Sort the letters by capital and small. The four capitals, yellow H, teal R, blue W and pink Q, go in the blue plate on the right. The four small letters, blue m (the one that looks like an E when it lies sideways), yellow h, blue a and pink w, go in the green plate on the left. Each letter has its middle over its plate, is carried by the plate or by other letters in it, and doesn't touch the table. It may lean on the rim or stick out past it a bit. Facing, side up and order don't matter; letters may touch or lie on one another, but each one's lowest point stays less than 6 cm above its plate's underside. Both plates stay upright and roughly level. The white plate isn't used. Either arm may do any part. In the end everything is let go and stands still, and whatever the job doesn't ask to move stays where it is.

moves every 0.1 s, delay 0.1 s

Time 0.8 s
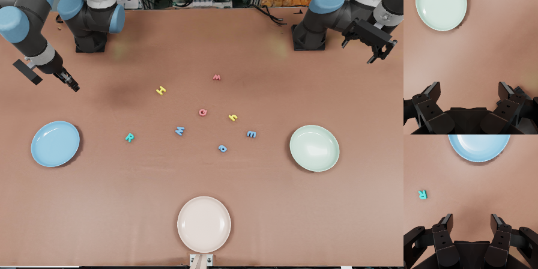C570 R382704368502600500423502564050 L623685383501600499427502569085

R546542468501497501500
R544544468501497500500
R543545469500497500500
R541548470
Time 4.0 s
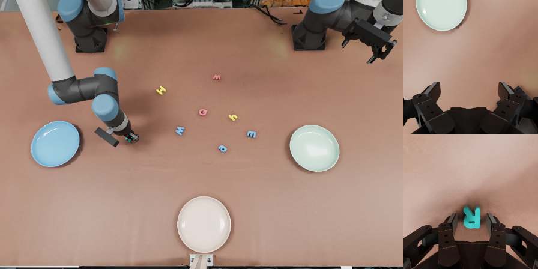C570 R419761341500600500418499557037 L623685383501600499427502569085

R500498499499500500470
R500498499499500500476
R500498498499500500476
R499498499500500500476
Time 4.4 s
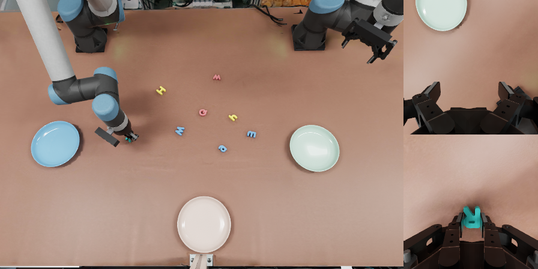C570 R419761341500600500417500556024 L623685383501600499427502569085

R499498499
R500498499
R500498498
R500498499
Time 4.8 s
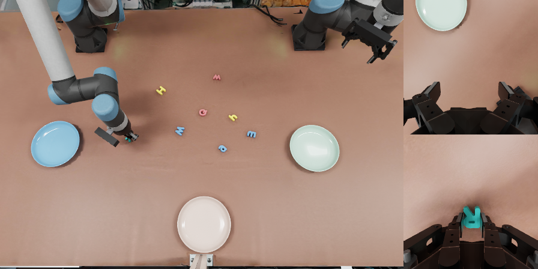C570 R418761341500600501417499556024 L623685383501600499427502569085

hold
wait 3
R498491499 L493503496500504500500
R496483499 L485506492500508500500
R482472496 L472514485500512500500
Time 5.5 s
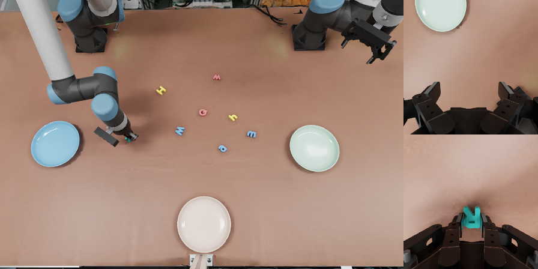C570 R418759341500600500417499556024 L622685383501600499429502570085

R470468495 L464518480500513500500
R457471492 L453527474501515500460
R453477491 L447531471501517500460
R449484491 L444536470501519500460
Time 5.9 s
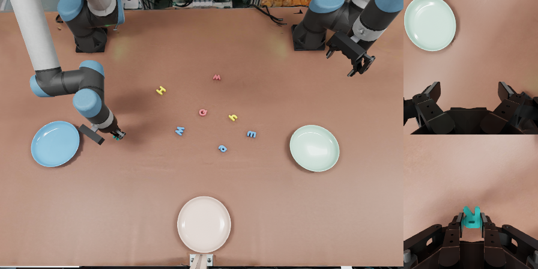C570 R407749339500600500417500556024 L608692375501600499442502581077

R447487492 L445537471500519500472
R446492492 L446539471500520500486
R446494492 L446541472500520500500
R446497493 L448542472501521500500
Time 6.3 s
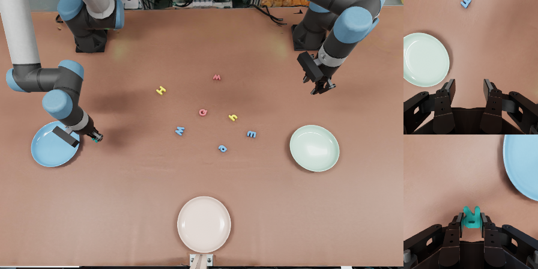C570 R388744335500600500417500556024 L588706364501600499463501593042

R446498493 L448543472501521500500
R446500492 L449544472500521500500
R446501491 L450546473500520500500
R446504491 L453548474500519500500
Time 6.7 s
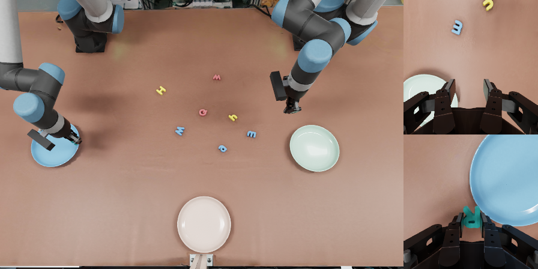C570 R368743332500600500417500556024 L570722354500600499489501599042

R446506491 L454550474501519500500
R447509491 L459551478500518501500
R447511491 L463552480500517501500
R454515492 L475546487500515500500
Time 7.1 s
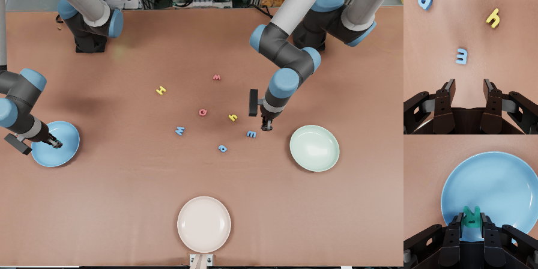C570 R351744329500600500417500556024 L556738347500600500510500600042

R460517493 L482540490500514500500
R475517495 L491527495500510500500
R485515497 L494519497500507500500
R496510499 L498508499500503500500
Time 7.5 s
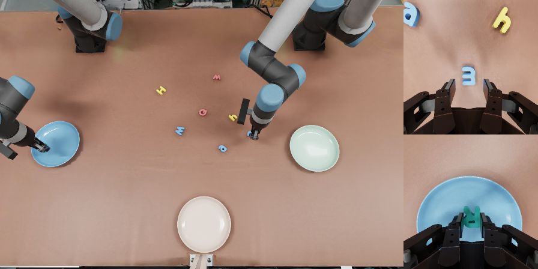C570 R336749327500600500417500556024 L549753343500600500528500596042

R498506500 L499504499
R500504501
R500504501
R500503501
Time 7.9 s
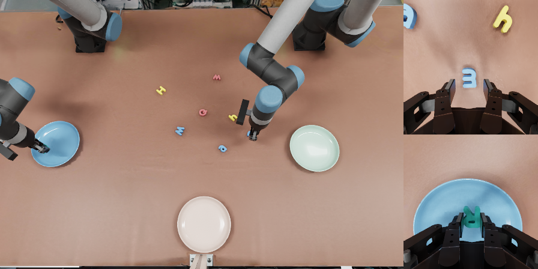C570 R335751326500600500417500556024 L548755343500600500529500596042

R500502501
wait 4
R499505498 L499505500500499500500
R499510496 L497509501500498500500
R499514496 L497513501500497500500
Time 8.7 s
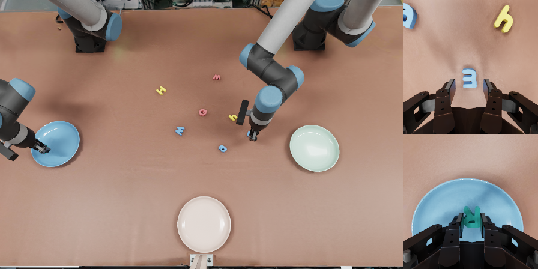C570 R335752326500600500417500556024 L548756342500600500529500596042

R499514497 L498513501
R499511499 L500511500
R500508499 L500509501
R500504500500500500514 L500504501500500500460
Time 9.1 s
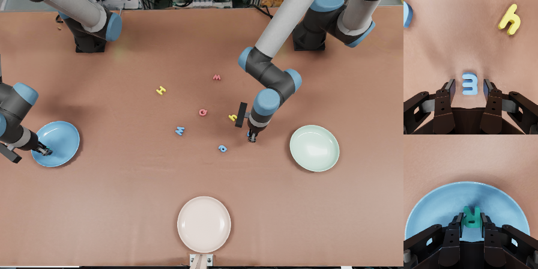C570 R335757325500600500417500556024 L547760342500600500527500596042

R500502500500500500512 L500501501500500500460
R500501500500500500512 L500499501500500500460
R501500499500500500507 L500499501501500500472
L500499501500500500478
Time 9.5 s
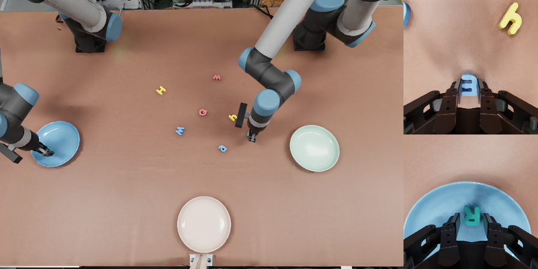C570 R335758326500600500417500556036 L547761343500600500527500596022

L500499501500500500478
L500499500500500500478
hold
hold
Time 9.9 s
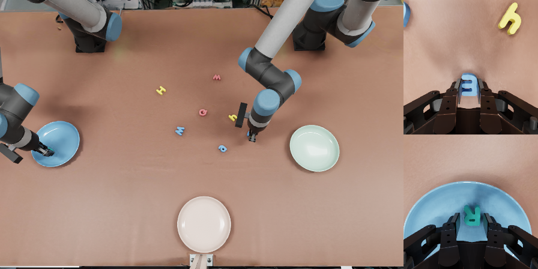C570 R335758326500600500417500556036 L547761343500600500527500596022

hold
hold
R502491501 L502491499
R503483502 L504483498
R515472509500496500500 L515473494
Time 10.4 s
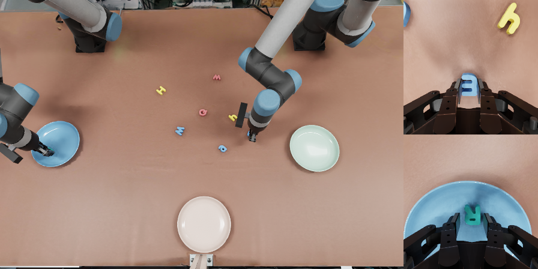C570 R335757326500600501417500556036 L548759343500600500527500596022

R525467515499491500500 L524470491
R543467527499486500513 L535472487
R553472534499484500513 L538477486
R562480539500482500512 L541483485
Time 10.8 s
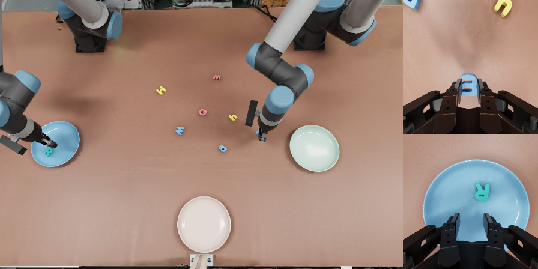C570 R346746332500600500411500546041 L557750340500600500527500596022

R563484540500481500500 L542486485
R563490541500479500500 L543490485
R563492542500478500500 L544491485
R563496541500476500500 L544493485
